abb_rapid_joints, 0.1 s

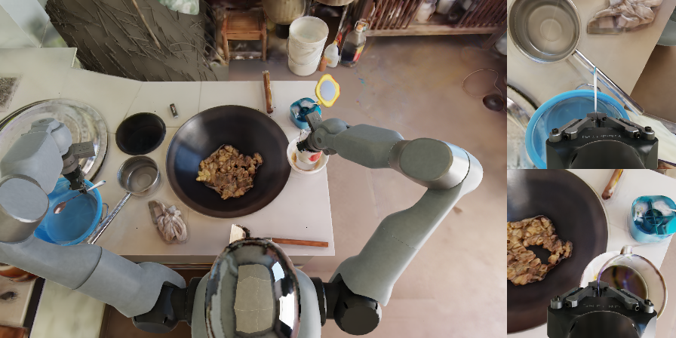R joints -114 -65 53 99 139 -24 5, 563 -171 174, 37 19 -91, 43 -90 -1, 4. L joints 88 55 -5 -88 -55 6 63, 347 590 255, -13 16 -98, -92 -38 6, 3. Camera -12 -9 1210, 42 2 -91, 0 -100 -2
T_ROB_R: MoveAbsJ [-114.2,-65.2,52.8,99.4,139.0,-24.5,5.1], vmax, fine, tool0;
T_ROB_R: g_MoveTo 3.5;
T_ROB_L: MoveAbsJ [88.0,54.6,-4.6,-88.1,-54.5,5.8,63.1], vmax, fine, tool0;
T_ROB_L: g_MoveTo 2.8;

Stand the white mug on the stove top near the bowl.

T_ROB_R: MoveAbsJ [-109.8,-63.3,52.1,104.8,139.5,-24.0,6.9], vmax, fine, tool0;
T_ROB_R: g_MoveTo 0.0;
T_ROB_L: MoveAbsJ [87.8,54.2,-2.4,-87.8,-50.9,4.1,60.9], vmax, fine, tool0;
T_ROB_L: g_MoveTo 0.0;
